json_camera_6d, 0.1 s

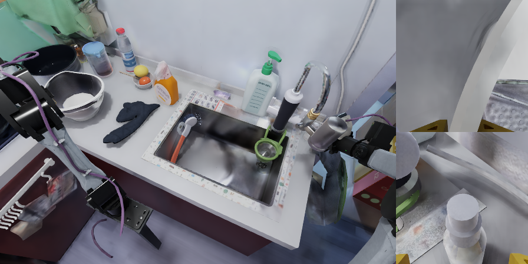R 455 5 793, -40 -38 84, 90 -33 28, 52. L -591 -103 838, -15 19 97, 71 -66 24, 12. Camera 717, 0 -59 -81
{"right": {"position": [0.455, 0.005, 0.793], "rotation": [-0.174, -0.864, -0.472, 0.900, -0.334, 0.279], "gripper": 0.052}, "left": {"position": [-0.591, -0.103, 0.838], "rotation": [-0.688, -0.725, 0.038, 0.711, -0.663, 0.236], "gripper": 0.012}}

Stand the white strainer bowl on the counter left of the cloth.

{"right": {"position": [0.453, -0.009, 0.806], "rotation": [-0.179, -0.859, -0.479, 0.908, -0.332, 0.257], "gripper": 0.051}, "left": {"position": [-0.590, -0.097, 0.842], "rotation": [-0.680, -0.731, 0.062, 0.719, -0.648, 0.251], "gripper": 0.000}}
